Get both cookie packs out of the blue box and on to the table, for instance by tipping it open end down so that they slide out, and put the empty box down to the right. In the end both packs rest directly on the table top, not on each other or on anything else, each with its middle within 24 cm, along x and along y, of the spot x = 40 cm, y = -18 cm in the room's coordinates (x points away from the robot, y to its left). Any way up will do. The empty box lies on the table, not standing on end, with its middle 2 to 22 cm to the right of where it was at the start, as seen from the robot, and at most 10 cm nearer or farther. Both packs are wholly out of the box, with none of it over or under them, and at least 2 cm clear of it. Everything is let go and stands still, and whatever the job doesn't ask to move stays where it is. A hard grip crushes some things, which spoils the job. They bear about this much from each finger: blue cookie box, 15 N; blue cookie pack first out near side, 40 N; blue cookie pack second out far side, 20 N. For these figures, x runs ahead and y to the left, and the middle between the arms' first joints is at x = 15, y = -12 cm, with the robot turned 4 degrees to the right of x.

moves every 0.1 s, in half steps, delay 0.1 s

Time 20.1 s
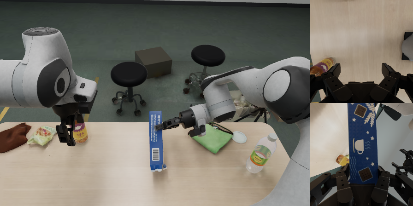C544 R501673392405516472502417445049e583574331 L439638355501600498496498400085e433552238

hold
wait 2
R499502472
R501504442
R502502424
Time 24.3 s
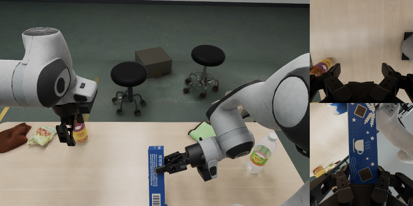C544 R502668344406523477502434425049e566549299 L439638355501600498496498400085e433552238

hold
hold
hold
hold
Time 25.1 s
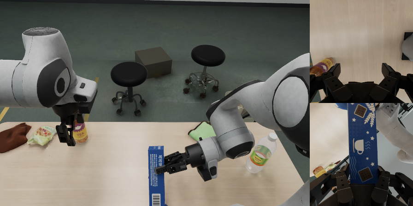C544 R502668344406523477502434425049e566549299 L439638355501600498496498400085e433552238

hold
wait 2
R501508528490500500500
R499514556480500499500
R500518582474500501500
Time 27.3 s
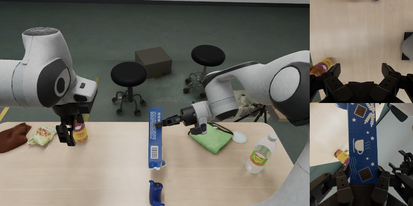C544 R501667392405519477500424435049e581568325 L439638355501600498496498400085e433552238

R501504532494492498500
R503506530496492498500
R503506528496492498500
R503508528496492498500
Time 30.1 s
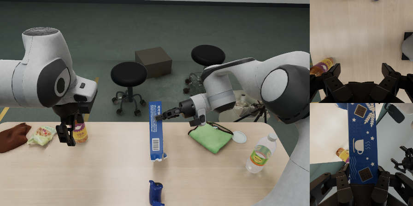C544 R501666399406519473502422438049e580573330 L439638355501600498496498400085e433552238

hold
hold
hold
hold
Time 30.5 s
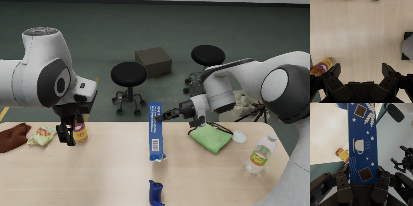C544 R501666399406519473502421438049e580573330 L439638355501600498496498400085e433552238

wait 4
R528506511488496495500
R555510523474490493500
R555510523474490493500
R569518525467484488500
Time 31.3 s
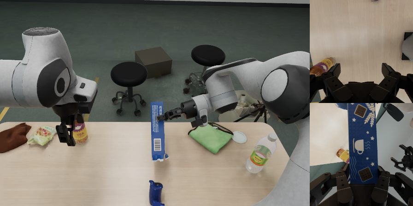C544 R506666400406519472501418443049e581573331 L439638355501600498496498400085e433552238

R573532523461478484500
R579544514455476480500
R584556512453474476500
R584566496453474472500
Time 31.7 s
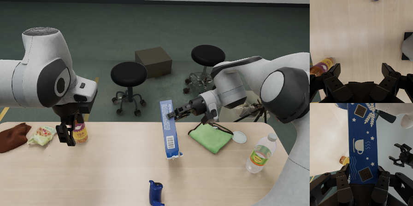C544 R517667401410521462496409459049e583577333 L439638355501600498496498400085e433552238

R583572484455474470500
R561560485467480474500
R553562472473480475500
R552564460475480475500
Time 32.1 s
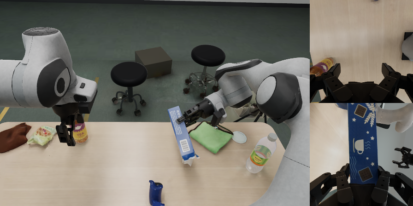C544 R526675398415524452488404473049e584583337 L439638355501600498496498400085e433552238

R554568448475480473500
R555574440477480471500
R553578434479482469500
R547578428482482467500
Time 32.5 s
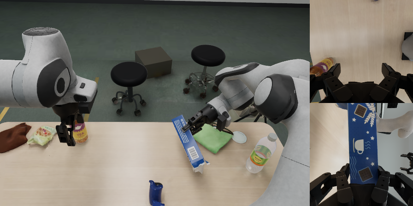C544 R533682390422529444479404480049e584584337 L439638355501600498496498400085e433552238

R539580426488484463500
R531578429494486460500
R523560445498488466500
R518548449502490464500
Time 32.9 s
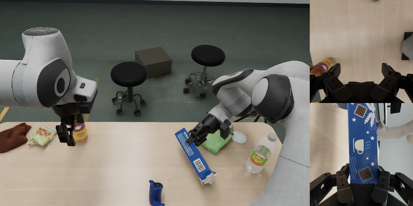C544 R537693382429536440468407483049e582582337 L439638355501600498496498400085e433552238

R518542455506490462500
R518540459506492462500
R518536463510490456500
R515532469512492453500
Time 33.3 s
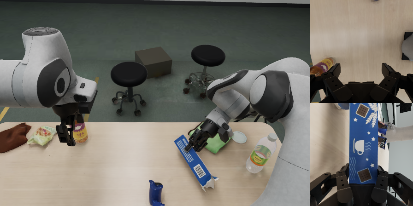C544 R537697378435548441455413479049e578577334 L439638355501600498496498400085e433552238

R511524474515494447500
R509520478519492443500
R509516480519492441500
R507512480519494441500
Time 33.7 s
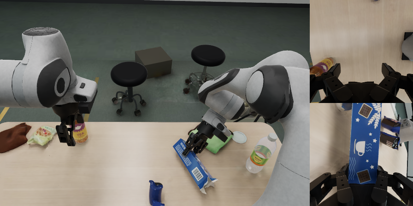C544 R536700376448566446437428472049e571569329 L439638355501600498496498400085e433552238

R507510482519494441500
R509510482519496443500
R511510484521496443500
R511512486521496443500
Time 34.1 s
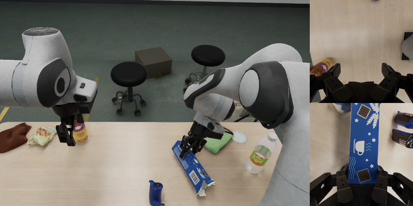C544 R535701375468582453421449465049e563562322 L439638355501600498496498400085e433552238

R513512489521496443500
R512512493521498445500
R512512497521498445500
R512512499523498445500
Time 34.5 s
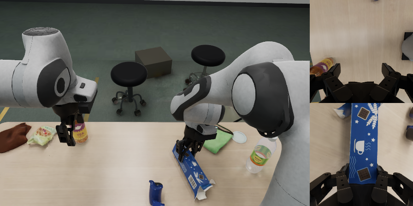C544 R536702374491592462411475461049e557558316 L439638355501600498496498400085e433552238

R512510501516498461500
R508508500511498474500
R512506505507498486500
R516506507504498490500
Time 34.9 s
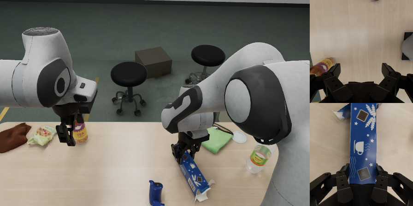C544 R535702373504594467409490460049e553556314 L439638355501600498496498400085e433552238

R516506509502498490500
R514506507502498490500
R508506506502498492500
R502506504
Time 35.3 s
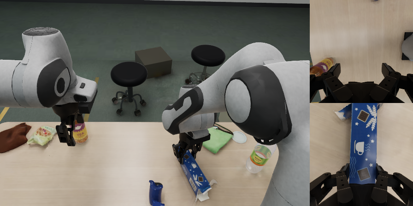C544 R537703374507595469409493460049e553556314 L439638355501600498496498400085e433552238

R498506502
R496506500
R496506500
R496506500
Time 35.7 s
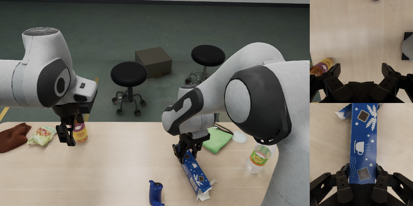C544 R538703374508595469409494459049e553556314 L439638355501600498496498400085e433552238

R498506500
R498506500
R498506500
R498506500
R498506500
R498504502
R498504502500500502536
R498504502500500502536
R498504502500500502535
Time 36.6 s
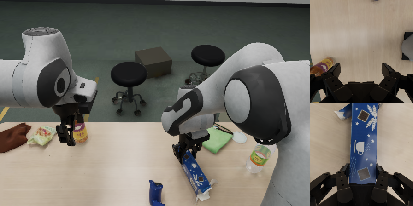C544 R537703374508595469409494459063e553556314 L439638355501600498496498400085e433552238

R502500502500500502522
R502494504500500500510
R504490504
R504490504
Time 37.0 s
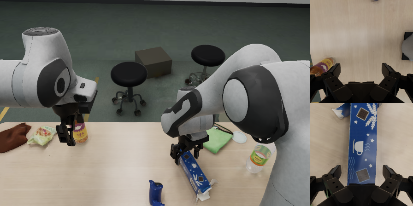C544 R537705373508595469409494459085e553557315 L439638355501600498496498400085e433552238

R504490504
R504490504
R504490502
R502492500
R502492496
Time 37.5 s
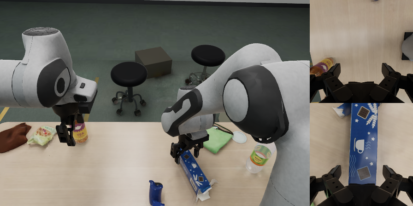C544 R537704375508595470409494459085e553557315 L439638355501600498496498400085e433552238

R500474502
R498456508
R495418522
R490386534
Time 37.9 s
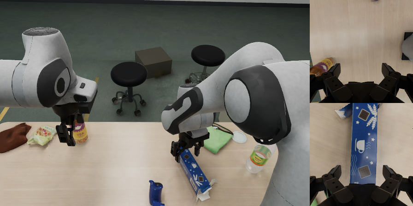C544 R537700376508595469409495459085e553555312 L439638355501600498496498400085e433552238

R486362541
R482354543
R485396527
R485446513498500506500
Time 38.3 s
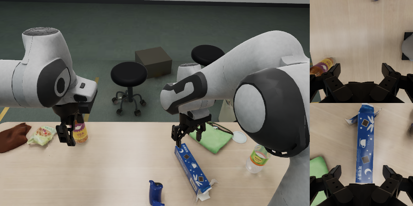C544 R537679383510595470409497459085e554552305 L439638355501600498496498400085e433552238

R488490499496500508500
R488512493496500508500
R486518493496500508500
R484518493496500508500
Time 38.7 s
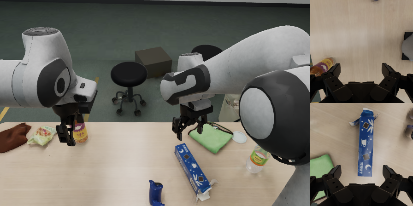C544 R537675383510595471409497459085e554550303 L439638355501600498496498400085e433552238

R486516495496500506500
R490514498
R496508500
R498502504
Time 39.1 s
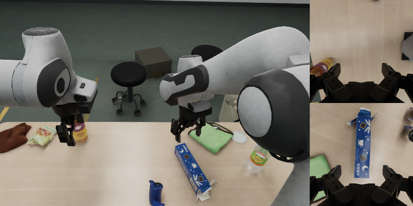C544 R535677382508594468409494459085e554551304 L439638355501600498496498400085e433552238

R500498506
R500496506
R498496506
R498496506
R498496504
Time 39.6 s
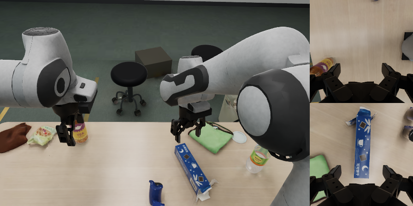C544 R535678382508595469409494459085e554551304 L439638355501600498496498400085e433552238

hold
hold
hold
hold
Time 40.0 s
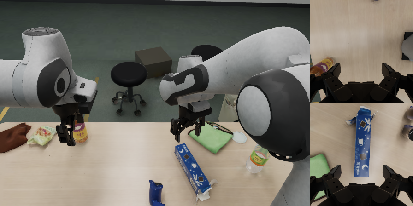C544 R535677383508595469409494459085e554551304 L439638355501600498496498400085e433552238

hold
hold
hold
hold
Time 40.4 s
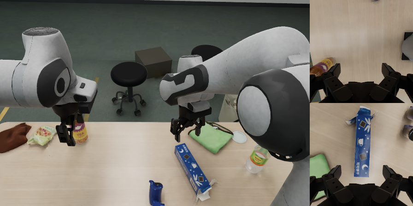C544 R535677383508595469409494459085e554551304 L439638355501600498496498400085e433552238

hold
hold
hold
hold
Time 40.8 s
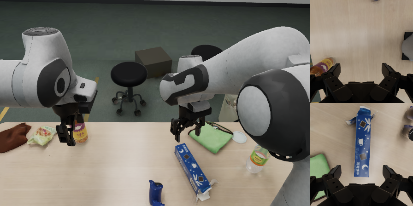C544 R535677383508595469409494459085e554551304 L439638355501600498496498400085e433552238

hold
hold
hold
hold
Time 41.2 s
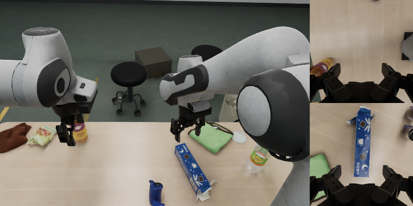C544 R535677383508595469409494459085e554551304 L439638355501600498496498400085e433552238

done
